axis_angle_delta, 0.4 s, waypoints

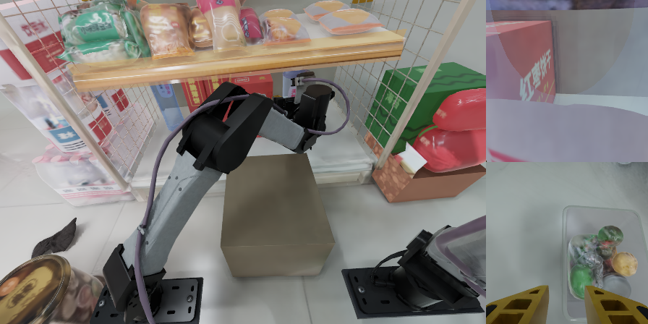R 39 -506 131, -40 -61 -69, -89 43 14, 24. L 513 -128 156, 100 9 -1, 9 -100 -1, 94. Camera -94 20 481, 71 5 -70, -3 -100 -9

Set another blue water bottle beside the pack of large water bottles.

right position: 0.1 0.0 0.0; gripper: 6.7
left position: 0.0 0.0 0.0; rotation: -0.45 -0.41 -0.80 0.1; gripper: 6.0
